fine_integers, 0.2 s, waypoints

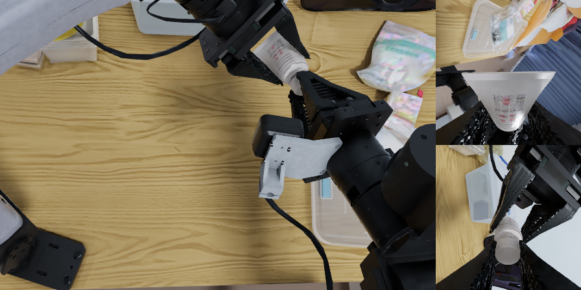R 255 -72 259, 73 61 -31, 38 1 93, 26. L 285 -47 248, -4 -83 -56, 65 -45 61, 42. Camera -2 -1 707, 34 0 -94, 30 -95 11
25515,-7176,25900,11999,19381,15747,2620,28541,-4697,24819,20758,7362,-4489,4200

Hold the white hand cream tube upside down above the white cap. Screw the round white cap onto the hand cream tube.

26168,-6893,25689,12051,19274,15703,2182,28456,-4757,24914,20723,7314,-4541,0
